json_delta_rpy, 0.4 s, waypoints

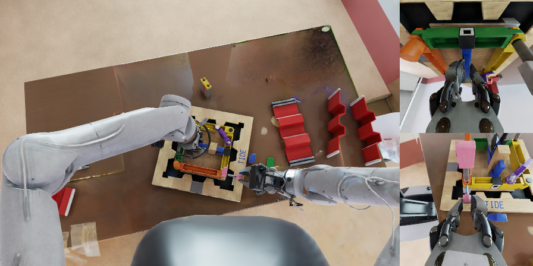R 323 -112 60, 12 86 -50, 99 -13 1, 18. L 420 29 79, -3 -26 -97, 99 -15 1, 11. Camera 190 16 1005, 28 1 -96, 4 -100 0

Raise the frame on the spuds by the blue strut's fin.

{"right": {"position": {"x": -0.1, "y": 0.0, "z": -0.1}, "rotation": {"roll": -0.1, "pitch": 0.1, "yaw": -0.1}, "grip": 0.00}, "left": {"position": {"x": 1.2, "y": -0.7, "z": 22.8}, "rotation": {"roll": -0.2, "pitch": -0.2, "yaw": 0.1}, "grip": 0.00}}
